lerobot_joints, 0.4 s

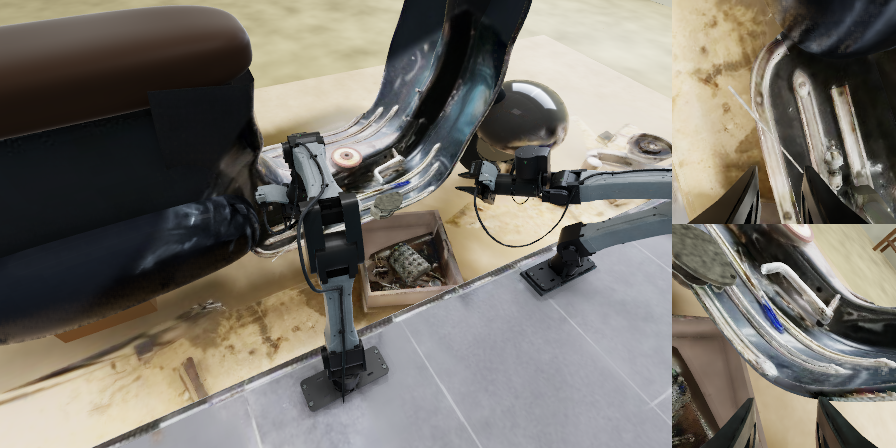R joints 32 54 26 6 1 -38, 284 -165 114, 79 47 -39, 61 -55 57, 34. L joints -12 107 100 -81 -21 -87, 363 327 103, 11 34 -93, 97 -24 2, 25. Camera -217 462 769, 59 -28 -76, -43 -90 0
{"right_j1.pos": 32.5, "right_j2.pos": 54.5, "right_j3.pos": 25.5, "right_j4.pos": 6.3, "right_j5.pos": 1.3, "right_j6.pos": -38.1, "right_grip.pos": 35, "left_j1.pos": -11.7, "left_j2.pos": 107.1, "left_j3.pos": 100.4, "left_j4.pos": -80.9, "left_j5.pos": -21.1, "left_j6.pos": -87.3, "left_grip.pos": 26}

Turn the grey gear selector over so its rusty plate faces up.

{"right_j1.pos": 34.4, "right_j2.pos": 76.1, "right_j3.pos": 20.0, "right_j4.pos": 46.9, "right_j5.pos": -9.7, "right_j6.pos": -53.3, "right_grip.pos": 34, "left_j1.pos": -11.0, "left_j2.pos": 116.4, "left_j3.pos": 106.3, "left_j4.pos": -87.8, "left_j5.pos": -20.6, "left_j6.pos": -110.2, "left_grip.pos": 26}
